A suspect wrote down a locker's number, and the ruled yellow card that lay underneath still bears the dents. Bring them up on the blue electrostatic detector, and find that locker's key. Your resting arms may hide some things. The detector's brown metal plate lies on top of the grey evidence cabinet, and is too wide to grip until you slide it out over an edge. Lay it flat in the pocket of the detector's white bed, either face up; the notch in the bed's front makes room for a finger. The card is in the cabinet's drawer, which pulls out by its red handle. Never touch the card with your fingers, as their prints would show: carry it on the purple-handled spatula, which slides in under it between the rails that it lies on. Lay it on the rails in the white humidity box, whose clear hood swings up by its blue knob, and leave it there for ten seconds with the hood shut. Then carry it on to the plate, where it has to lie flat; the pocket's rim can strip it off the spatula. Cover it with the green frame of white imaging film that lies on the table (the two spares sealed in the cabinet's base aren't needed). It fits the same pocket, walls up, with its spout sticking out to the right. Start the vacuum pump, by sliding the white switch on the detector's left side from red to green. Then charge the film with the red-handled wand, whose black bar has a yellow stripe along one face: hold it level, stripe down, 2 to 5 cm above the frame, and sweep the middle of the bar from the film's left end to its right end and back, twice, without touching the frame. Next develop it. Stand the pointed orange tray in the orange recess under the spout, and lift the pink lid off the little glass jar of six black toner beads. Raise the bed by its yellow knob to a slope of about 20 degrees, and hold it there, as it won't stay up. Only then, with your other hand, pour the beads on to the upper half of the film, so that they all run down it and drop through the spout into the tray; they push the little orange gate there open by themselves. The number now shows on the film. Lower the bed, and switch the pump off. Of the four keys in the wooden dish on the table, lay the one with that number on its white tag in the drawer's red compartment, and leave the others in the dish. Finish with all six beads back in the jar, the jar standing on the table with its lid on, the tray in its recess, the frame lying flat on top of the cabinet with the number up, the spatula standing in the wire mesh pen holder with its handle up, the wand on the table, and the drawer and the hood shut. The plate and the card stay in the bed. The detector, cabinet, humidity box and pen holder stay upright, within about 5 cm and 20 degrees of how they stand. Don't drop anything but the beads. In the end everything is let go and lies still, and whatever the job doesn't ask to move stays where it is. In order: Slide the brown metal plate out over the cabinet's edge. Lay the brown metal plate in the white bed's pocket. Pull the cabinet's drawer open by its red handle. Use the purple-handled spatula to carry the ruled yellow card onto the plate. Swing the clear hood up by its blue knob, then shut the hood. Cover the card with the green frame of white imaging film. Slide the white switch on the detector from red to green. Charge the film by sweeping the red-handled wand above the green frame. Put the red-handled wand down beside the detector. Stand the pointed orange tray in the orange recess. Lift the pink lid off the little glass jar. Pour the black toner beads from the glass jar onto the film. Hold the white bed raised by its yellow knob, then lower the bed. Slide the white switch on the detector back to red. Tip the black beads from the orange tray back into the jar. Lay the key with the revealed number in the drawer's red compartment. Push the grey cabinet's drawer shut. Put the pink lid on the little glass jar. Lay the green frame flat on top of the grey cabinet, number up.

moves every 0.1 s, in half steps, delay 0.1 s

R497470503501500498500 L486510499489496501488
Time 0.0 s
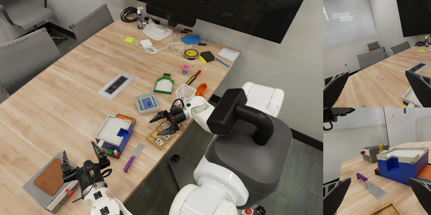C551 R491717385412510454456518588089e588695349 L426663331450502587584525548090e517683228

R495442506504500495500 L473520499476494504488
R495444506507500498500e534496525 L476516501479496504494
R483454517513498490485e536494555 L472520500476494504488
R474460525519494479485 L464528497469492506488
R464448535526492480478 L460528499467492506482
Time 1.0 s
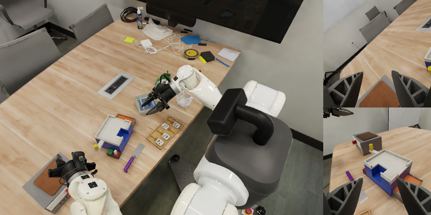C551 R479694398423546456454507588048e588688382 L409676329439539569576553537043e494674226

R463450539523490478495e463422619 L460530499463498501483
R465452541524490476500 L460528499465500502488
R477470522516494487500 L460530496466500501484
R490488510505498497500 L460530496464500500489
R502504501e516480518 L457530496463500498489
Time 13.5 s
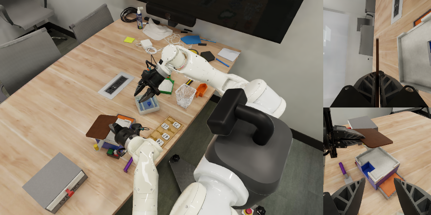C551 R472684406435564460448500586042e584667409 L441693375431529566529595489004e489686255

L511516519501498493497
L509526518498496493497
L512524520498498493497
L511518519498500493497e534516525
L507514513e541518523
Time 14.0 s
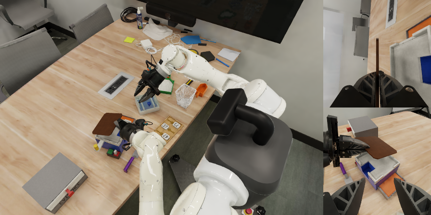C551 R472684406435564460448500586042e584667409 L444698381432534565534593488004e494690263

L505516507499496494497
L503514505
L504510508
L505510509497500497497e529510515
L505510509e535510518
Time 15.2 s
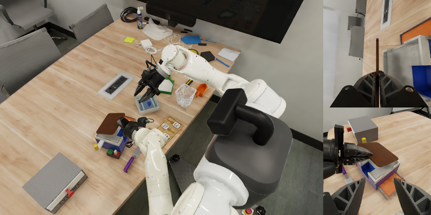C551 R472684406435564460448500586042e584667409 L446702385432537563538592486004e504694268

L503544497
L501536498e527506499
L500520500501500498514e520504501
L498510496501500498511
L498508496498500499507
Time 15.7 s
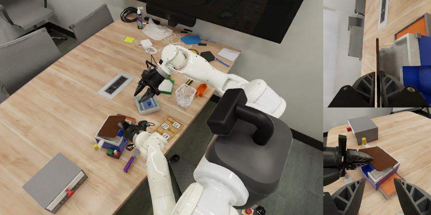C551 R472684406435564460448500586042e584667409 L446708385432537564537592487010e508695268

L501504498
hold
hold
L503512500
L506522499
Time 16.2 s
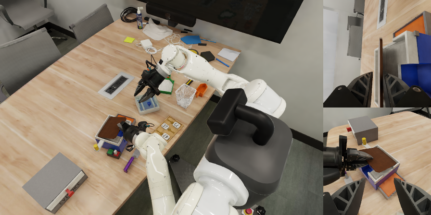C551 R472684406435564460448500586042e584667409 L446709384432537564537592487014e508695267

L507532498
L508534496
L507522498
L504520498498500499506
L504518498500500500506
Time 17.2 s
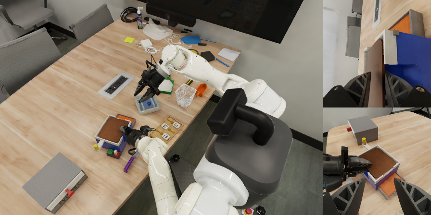C551 R472684406435564460448500586042e584667409 L448717384432536564537592487020e512695267

L504518498
L503512497
L501506498
L501504498
L501504498
L501504498
L501504498
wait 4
L518488481
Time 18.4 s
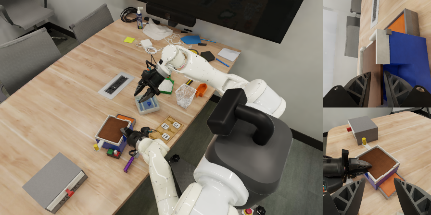C551 R472684406435564460448500586042e584667409 L448720384432537564537592486020e513695266

L539474462
L548468456497502500500
L530452465487510500500
L510432472479516501500
L489412478475520506504
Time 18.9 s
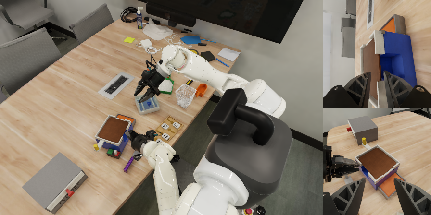C551 R472684406435564460448500586042e584667409 L456713375436544563539589478020e512694258

L485410483472522506504
L479412481472522506500e426478509
L475414480472522506500e428474516
L467428471472518509500
L462436464474518510500
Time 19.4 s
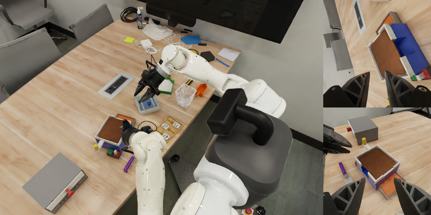C551 R472684406435564460448500586042e584667409 L452695368447560560529579447023e492688257

L457456455473518511505
L449464449475518515505
L465478464484510510500e455460469
L465486464487508510500e459456462
L461496453480514512500
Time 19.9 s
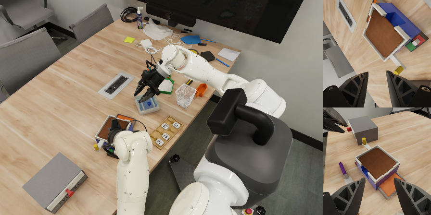C551 R472684406435564460448500586042e584667409 L443687358450568554514568428028e479679252

L458496453483512512500
L458492453483512512500
L453496447477514512500e472444452
L457494455481510511500e473444457
L456498452480510509505
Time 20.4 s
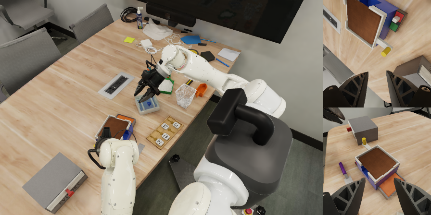C551 R472684406435564460448500586042e584667409 L434686346450572548499555416028e473668241

L457500448477514510505
L458496456481510511500
L458496456480510509500e487452472
L456498449475512508500e485446470
L461498456479508506500
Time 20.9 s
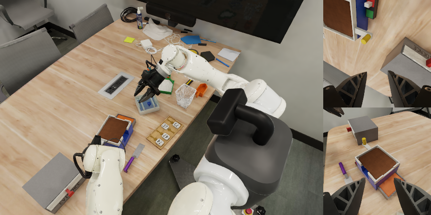C551 R472684406435564460448500586042e584667409 L424687334450577539485537408033e470657233

L464504458478510505500
L461510450471516505500
L457514448468516502500
L461518456470514499500
L469528465468514495500e483478512
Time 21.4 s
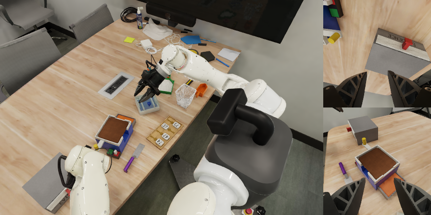C551 R472684406435564460448500586042e584667409 L415689322452584526471513405033e467650231

L475534470468516492500e479480519
L479538475468516489500
L484540479469514488500
L491524492483508492500
L491522492485506493500e482476516
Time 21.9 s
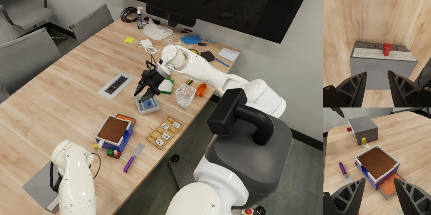C551 R472684406435564460448500586042e584667409 L410698315461592508458490410033e463648237

L492526488481510492500e478470521
L489524486478510492500
L493514492488504496500
L495512496493502497500
L495514493490504497500e488474511
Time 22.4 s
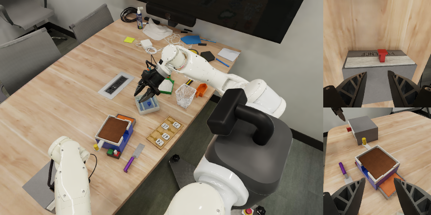C551 R472684406435564460448500586042e584667409 L409703313467594498452481414033e460645242

L494514495488506496500e484468513
L490510490488504496500
L493512492490504497500
L495512493490504497500
L497508495493504497500e491476508
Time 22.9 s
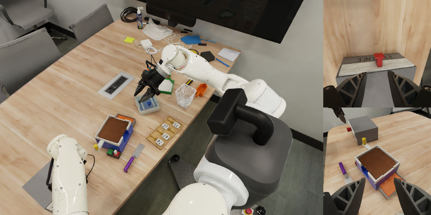C551 R472684406435564460448500586042e584667409 L408706312471595490447475419033e457641245

L497502497e493474502
L495500493
L498502496
hold
hold
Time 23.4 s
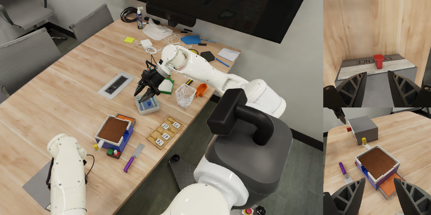C551 R472684406435564460448500586042e584667409 L407707312472595489446474420033e456639246

hold
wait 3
L490526497
L482554493
L488566490
L488560490e499502507
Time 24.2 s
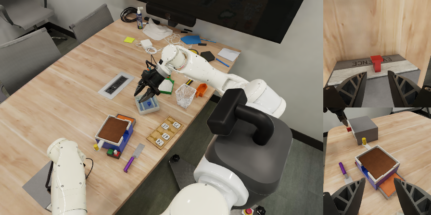C551 R472684406435564460448500586042e584667409 L404714311471595488446474420033e456641247

L488550493e495494509
L488542490
L495524496500500500467
L501510498500500500467
L502502501500500500482
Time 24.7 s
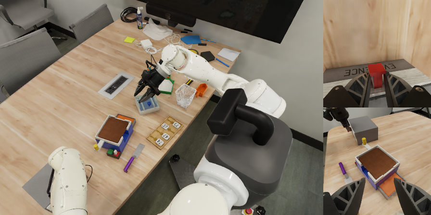C551 R472684406435564460448500586042e584667409 L402723309471595489446474420017e456642248

L500502500500500500485
L501502498500500500485
L501502498500500500485
L527502483
L550502466
L539502475
L540502473
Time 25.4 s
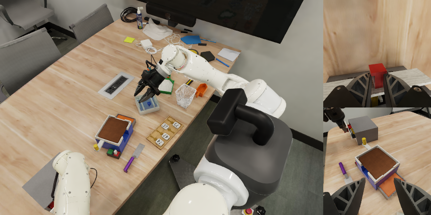C551 R472684406435564460448500586042e584667409 L407723306471595489447475419016e458641243

L555502464e513478459
L540502473e509478473
L537502476
L541502471
L541502471
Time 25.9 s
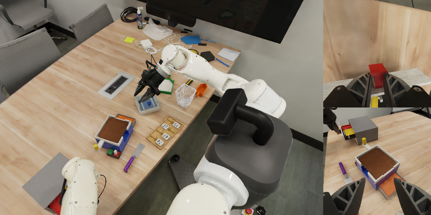C551 R472684406435564460448500586042e584667409 L417723299471595489447475419016e461638235

L525502485
L521502486
L523502485
L523502485
L518502487
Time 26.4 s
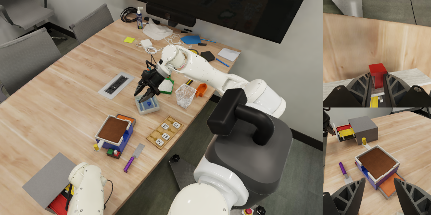C551 R472684406435564460448500586042e584667409 L423723295471595489447475419016e463636230

L517502488
L516502490
L516502490
L516502490
L511502493
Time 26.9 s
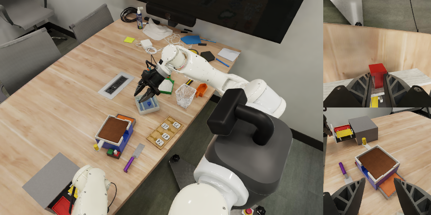C551 R472684406435564460448500586042e584667409 L426723293471595489446475419016e465636228

L507502495
L504502498
L503502497
L503502497
L504502498
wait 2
R516518518504504501500 L501502498498500499521
R530538537509508502500 L501502498498500499521
R537546543508510499500 L500500500500500500516
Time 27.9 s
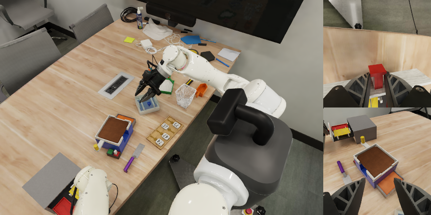C551 R474686409433565463450498586042e586667408 L427724292471595488446474420026e465635227

R536546542508510499500 L507472508
R536546545508510499500 L514446511
R537546543510510498500 L513434516
R536546545510510498500 L509450515507492501500
R537546543508510499500 L506464515513484497500
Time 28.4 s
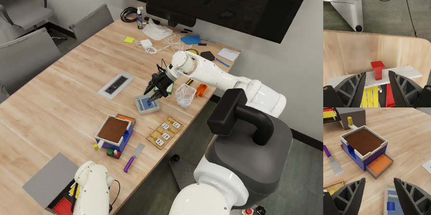C551 R483697420431568474457491590042e597668405 L431715293472595488447475419035e466633226

R536546545508510499500 L504468514511482496500
R539542547508510499500 L503470515513480497500
R541538551508510499500 L503472518515478497500
R538534546507510498500 L501476514514480496500
R535504546504506498500 L502478517514480496500
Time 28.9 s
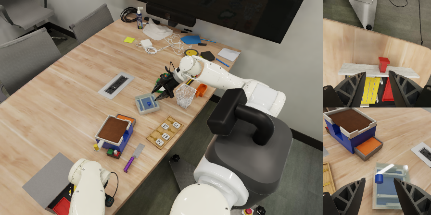C551 R492707431429569485465483592042e604667402 L433709296478597494462486409035e467631224

R535476549 L505480519514478496500
R534464553 L503480518514478496500
R535466552 L505480522512480494500e496486502
R536464555 L507482526512478494500e495486506
R534462553e501484511 L508486525512480494500
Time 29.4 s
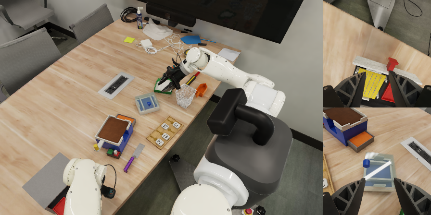C551 R500701443430570487466483592042e607663404 L435705301484599502480498402035e467630224

R519478531e496496505 L515490533513476493505
R504492511 L520490542516470490505
L523490552516468487500
L523494554516468487500
L524496556514470489500
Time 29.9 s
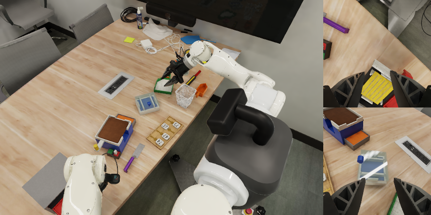C551 R504697449429570488466482593042e608661406 L441703310492599511507511401040e465630227

L527498553514470486500
L527498555513468484500
L526498554513468484500
L527496555513470484500
L526496554511470483500
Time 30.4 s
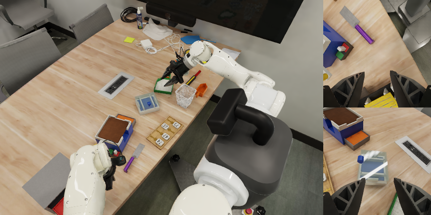C551 R504697449429570488466482593042e607661406 L448703324501598521537520409040e461632233

L526500554511470480500
L524506550511468480500
L520516542508468481505
L520524539508470481505
L515534533509470479500
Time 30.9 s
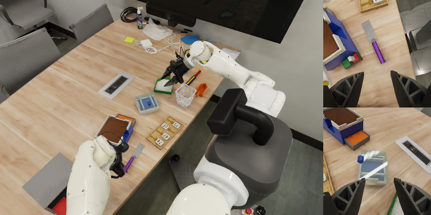C551 R504697449429570488466482593042e607661406 L455706336510594531565518426043e459636238

L513540528508470478500
L509544520505472478500
L507540516504478483500
L503534513503482487500
L501518508503490493500
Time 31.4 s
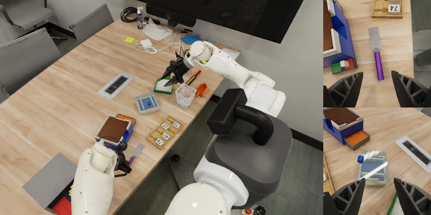C551 R504697449429570488466482593042e607661406 L458716342518590540583508444045e460643240

L502514507502492494500
L501514508503490493500
L501516508502490491500
L499512507502492494500
L499508507501494496500
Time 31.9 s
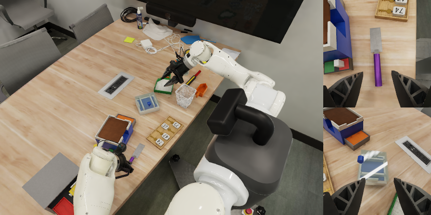C551 R504697449429570488466482593042e607661406 L459721343521588543587503451045e461646240

L501508506501494496500
L499506507503494497500
L499508504503494497500
L498506506501494496500
L499502504
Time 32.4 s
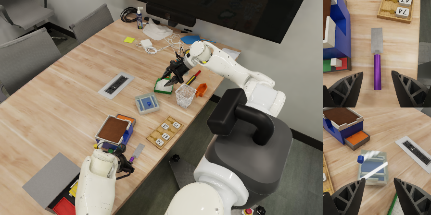C551 R504697449429570488466482593042e607661406 L459724344521587544590501456045e461648240

L497498503
L497496503
L497496503
L497496503
L497498503
hold
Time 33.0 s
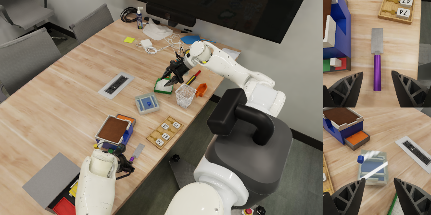C551 R504697449429570488466482593042e607661406 L459724344522587545590500457045e461649241

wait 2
L507524513
L513548526
L520560526
L515554523
L510536513
L508530509
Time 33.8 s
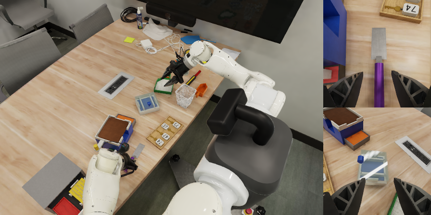C551 R504697449429570488466482593042e607661406 L462733351522586545590500457045e461654247

L508530509
L509528508
L506516502500502500460
L503506500500502500460
L503504497500500500470
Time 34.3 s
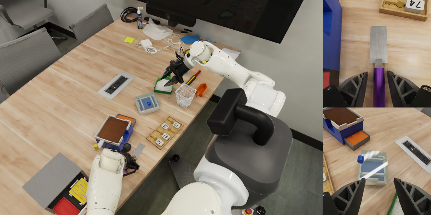C551 R504697449429570488466482593042e607661406 L463738353522586546590500457023e461657250

L503504497500500500485
L503504497500500500485
L503504497500500500485
L503484497
L503464497
L500468503
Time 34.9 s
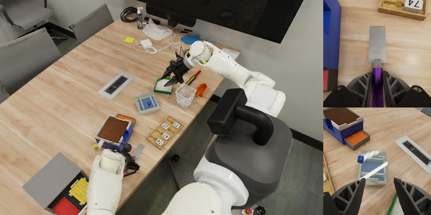C551 R504697449429570488466482593042e607661406 L463737352522587545590500457016e461656249

L497482507
L497494503
L497494503
L497494503
L497496503
L499496502
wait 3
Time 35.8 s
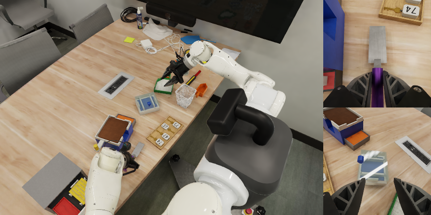C551 R504697449429570488466482593042e607661405 L463734352522586546590500457016e461655248

hold
R484518482 L493474492497502500490
R468534464 L485446483
R461544450 L477432481
R474526469 L484458487
R474526469 L484462487499502502490
R465534464 L485452480497504503490
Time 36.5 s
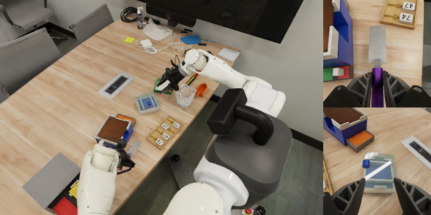C551 R497705441429570488467482593042e605666403 L460723349522587544590500456016e460649245

R459544449 L475440477
R475526467 L483462486
R470528476 L476466478499500502490
R459538477 L471460466497502500490
R460542473 L464460468
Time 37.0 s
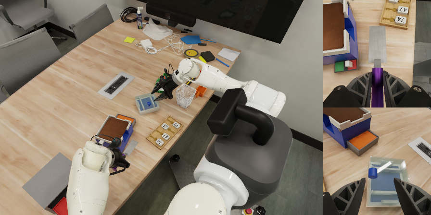C551 R489713433429570488466482592042e601671401 L455711343522588542589500454016e460643240

R466534485 L461472463497500503490
R469530493 L454482452
R474526494 L452486454497500503490
R485514496500498500473 L454496452
R494504501500498500473 L452500448497502500490
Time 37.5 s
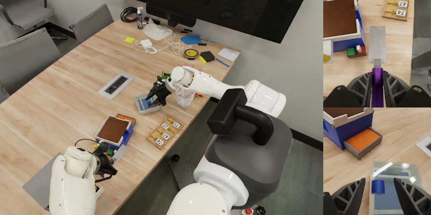C551 R481721430429570487466483592036e594675400 L445704333522588541588501452016e461638234

R499500502500500500484 L447504442
R497482513497500500500 L446504443496500502490
R491466524496500499500 L447504442
R489456532496502499500 L446504443
R492472522500502500506 L465504464
